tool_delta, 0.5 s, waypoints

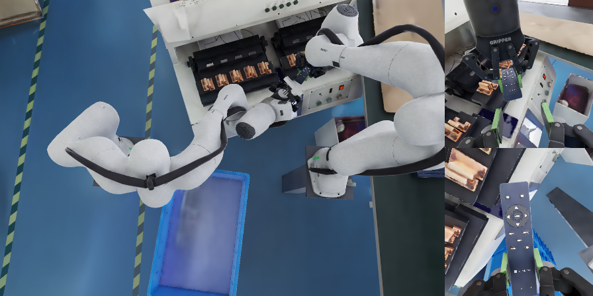R 351 1099 547, -13 98 -16, 82 1 -57, 35. L 299 1055 466, 64 43 64, 71 0 -71, 56. Camera 1258, 1 98 20, 100 -1 0

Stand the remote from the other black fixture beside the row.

R474516495502496520480 L500500500500500500499
